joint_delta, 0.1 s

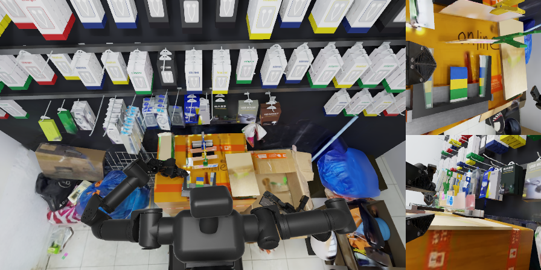R joints 21 -101 63 -109 -135 -14 87, 213 -344 41, 63 77 5, 13 -5 -99, 34. L joints -14 66 -25 -128 27 28 -60, 328 115 44, -4 -76 -65, -100 6 -1, 0. Camera -81 25 1275, 48 -1 -88, -1 -100 0

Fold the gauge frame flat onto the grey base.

R512520508524473548502501 L503533536483544510492500
